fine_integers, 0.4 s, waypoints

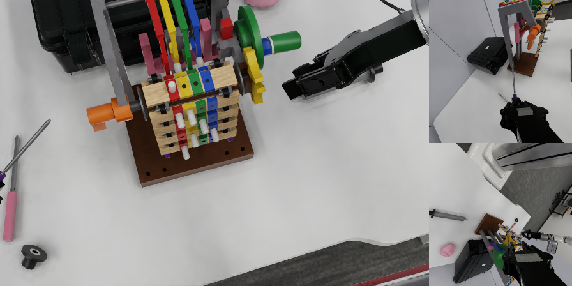R 342 -93 276, 12 72 -68, -58 61 54, 30. L 367 283 135, 49 -40 -78, -82 -52 -25, 9. Camera 110 69 822, 32 -9 -94, -27 -96 0
34162,-9276,27567,-7379,24966,10206,2983,36741,28288,13538,24638,-14886,10129,920

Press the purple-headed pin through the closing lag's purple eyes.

33818,-9474,25096,-8725,23986,10131,2908,36863,28558,14555,23778,-15819,11158,0
